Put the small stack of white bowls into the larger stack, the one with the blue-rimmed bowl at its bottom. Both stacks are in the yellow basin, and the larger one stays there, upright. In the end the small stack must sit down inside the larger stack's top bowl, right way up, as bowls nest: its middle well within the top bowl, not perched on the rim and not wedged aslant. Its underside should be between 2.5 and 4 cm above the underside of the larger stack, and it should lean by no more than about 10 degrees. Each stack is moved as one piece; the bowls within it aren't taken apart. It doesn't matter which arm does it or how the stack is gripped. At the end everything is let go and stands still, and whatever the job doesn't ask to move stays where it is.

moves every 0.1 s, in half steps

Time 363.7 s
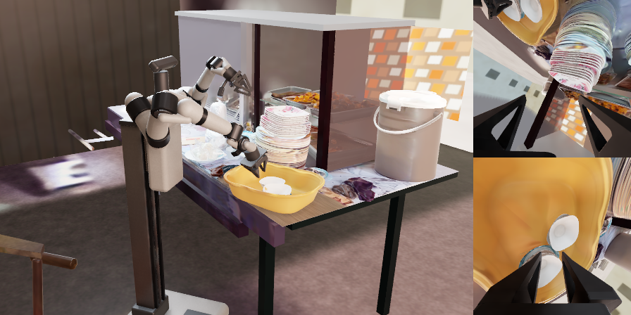C520 R523676679534588532563453562035e438592623 L514609753574563475497540592089e442639817

R497506497
R497506497
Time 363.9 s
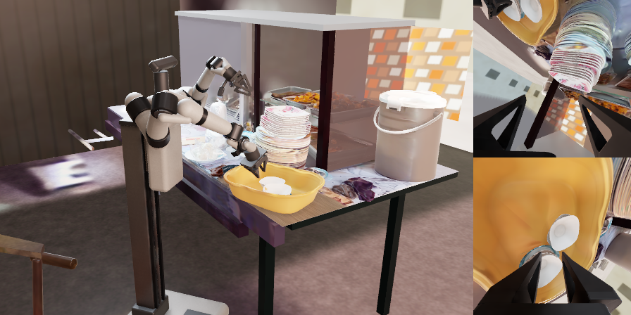C520 R523676679534588532563453562035e438592623 L514609753574563475497540592089e442639817

R497504497
R497504499
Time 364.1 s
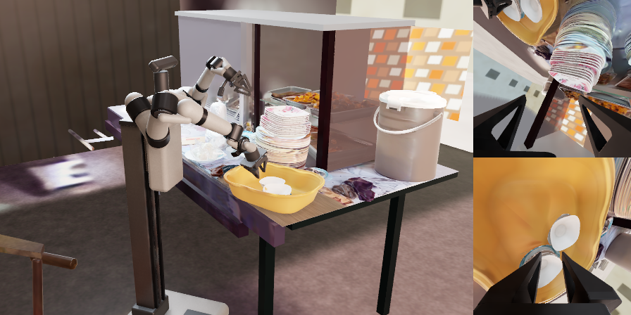C520 R523676679534589532563454563035e438592623 L514609753574563475497540592089e442639817

hold
hold
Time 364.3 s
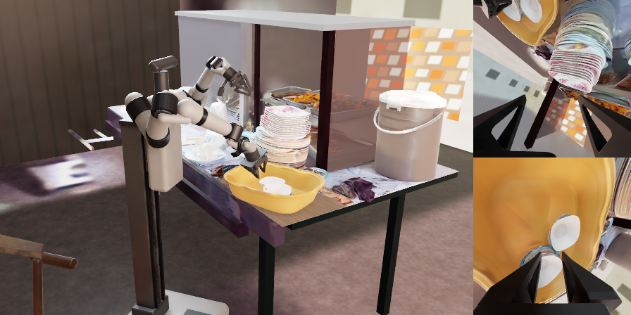C520 R522676678534589532563454563035e438592623 L514609753574563475497540592089e442639817

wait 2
R505518507
R509534512
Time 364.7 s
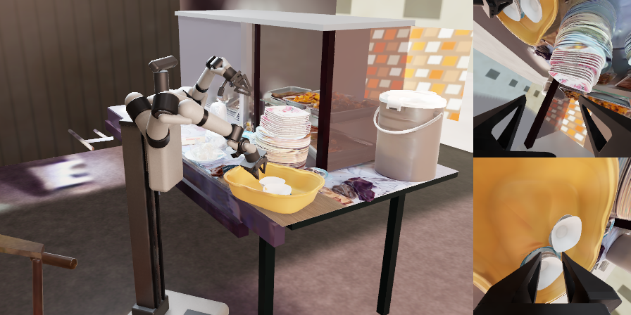C520 R522678679533589532562454563035e439593623 L514609753574563475497540592089e442639817

R513552519499500503500
R519556519
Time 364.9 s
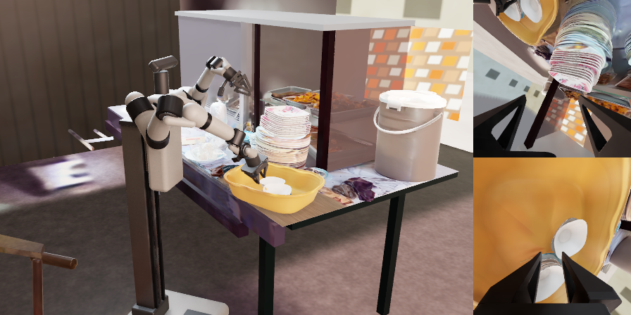C520 R523683680531589532563455563035e442595624 L514609753574563475497540592089e442639817

R519548519
R515542518
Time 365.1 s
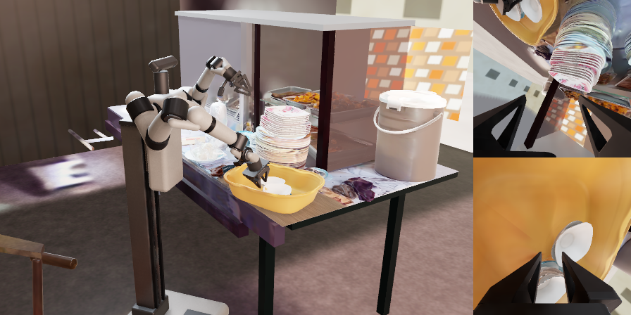C520 R525689682531590532563456563035e447598626 L514609753574563475497540592089e442639817

R515528512
R514518510
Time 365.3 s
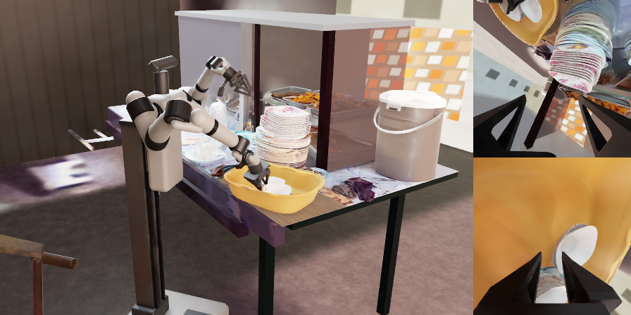C520 R525692683531590532563456564035e449600627 L514609753574563475497540592089e442639817

R510510505
R510506505
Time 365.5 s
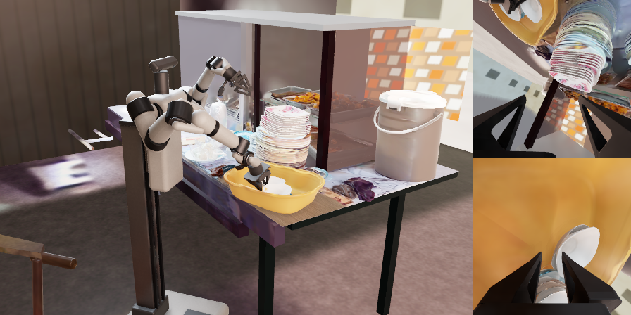C520 R526693684531590532563456564035e449600627 L514609753574563475497540592089e442639817

R509500501
R509498501
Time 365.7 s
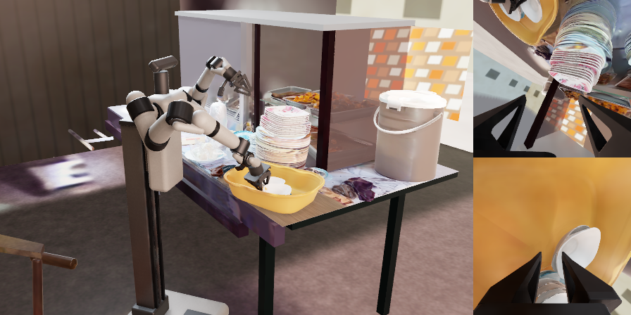C520 R526694684530590532563456564035e450601628 L514609753574563475497540592089e442639817

R506496500
R506496500
R507496502
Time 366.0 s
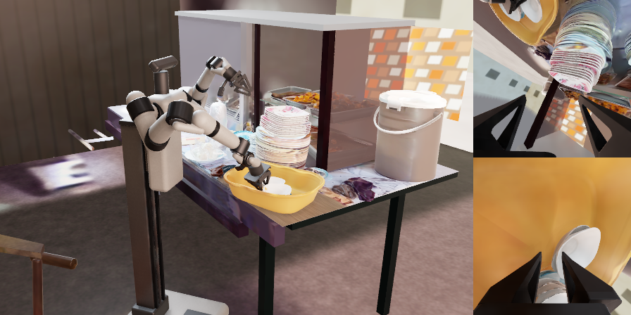C520 R526694684530590532563456564035e450601628 L514609753574563475497540592089e442639817

R506496500
R504498501
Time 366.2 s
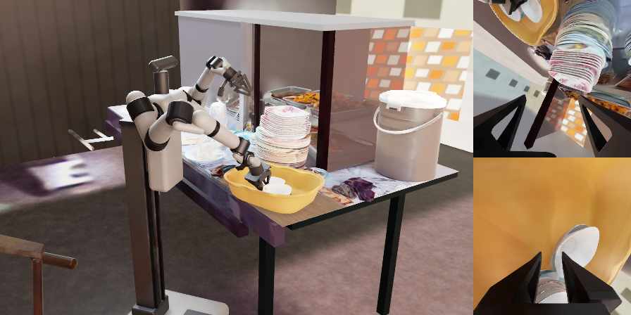C520 R526694684531590532563456563035e450601628 L514609753574563475497540592089e442639817

hold
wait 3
R501498502500500500465
